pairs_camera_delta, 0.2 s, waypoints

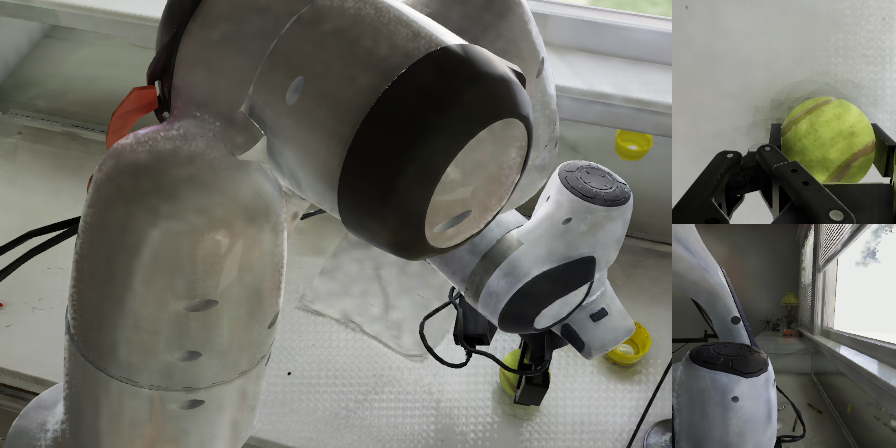R 237 192 970, -1 68 74, 22 -72 66, 64. Camera 873, 0 -67 -74

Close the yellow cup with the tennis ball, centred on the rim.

position x=+0 y=+0 z=+0 rotation rx=+0.0 ry=+0.0 rz=+0.0 grip=-40
